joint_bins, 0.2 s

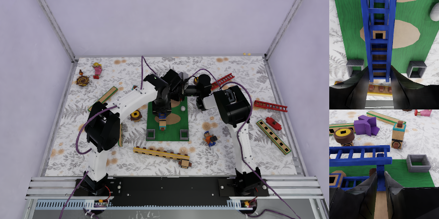R joints 19 139 76 67 -71 3, 433 18 70, 0 100 2, 100 0 2, 11. L joints -41 116 100 -63 -7 -43, 311 35 91, 25 -3 -97, 5 -100 4, 31. Camera -169 11 944, 51 1 -86, 1 -100 -1

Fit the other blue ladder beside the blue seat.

128 128 128 128 128 128 0 128 128 129 128 128 128 0
